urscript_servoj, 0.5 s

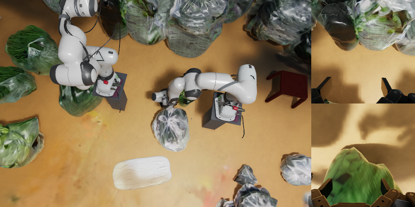R joints 94 96 -7 -73 -16 128 -16, 97 -105 129, 35 -58 -73, 85 53 -1, 88. L joints 6 -65 5 -161 1 125 7, 344 527 905, 48 0 -88, 1 -100 1, 88. Camera -595 -11 1901, 32 5 -95, 20 -98 2
servoj([1.6483, 1.6700, -0.1171, -1.2675, -0.2783, 2.2409, -0.2735]) # right
rq_move(0) # right
servoj([0.0963, -1.1312, 0.0869, -2.8176, 0.0118, 2.1803, 0.1221]) # left
rq_move(1) # left

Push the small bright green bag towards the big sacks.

servoj([1.6245, 1.6917, -0.1076, -1.2752, -0.2884, 2.2818, -0.2470]) # right
